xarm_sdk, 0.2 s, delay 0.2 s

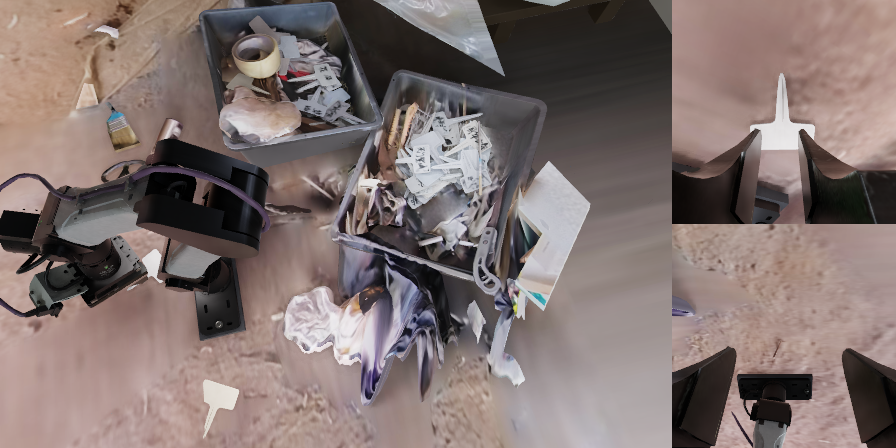R 277 -277 300, 45 0 -89, -2 -100 -2, 87. L -139 268 20, -24 -11 -96, -49 87 3, 30. Camera 198 -13 772, 5 36 -93, 97 -22 -3
right.set_servo_cartesian([277.0, -277.4, 299.5, -179.0, -26.8, -1.8])
right.set_gripper_position(850)
left.set_servo_cartesian([-138.8, 268.0, 20.5, 178.4, -15.3, -150.1])
left.set_gripper_position(293)

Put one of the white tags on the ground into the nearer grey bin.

right.set_servo_cartesian([276.8, -277.3, 299.6, -179.0, -26.8, -1.8])
left.set_servo_cartesian([-142.3, 267.0, 7.0, 178.2, -15.2, -149.8])
left.set_gripper_position(296)
